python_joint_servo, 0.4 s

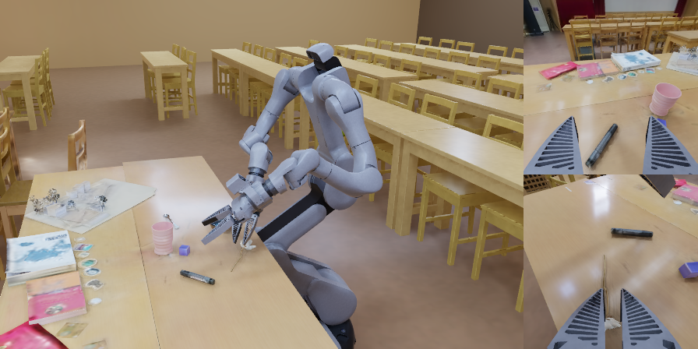R joints -40 -6 -66 -105 70 -63 -50, 252 265 54, 40 50 -77, 79 -62 1, 27. L joints 87 25 -30 -132 -15 65 -32, 396 377 164, 81 -17 -57, -21 -98 0, 119. Base. Camera 660 1775 872, -29 -89 -34, -95 31 0
right.servo_j([-0.693, -0.100, -1.146, -1.826, 1.225, -1.098, -0.872])
right.gripper.move(0.027)
left.servo_j([1.518, 0.432, -0.516, -2.311, -0.263, 1.132, -0.553])
left.gripper.move(0.119)
base.move(0.000, 0.000, 0.000)

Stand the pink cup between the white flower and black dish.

right.servo_j([-0.799, -0.232, -1.075, -2.012, 1.140, -0.972, -0.975])
right.gripper.move(0.084)
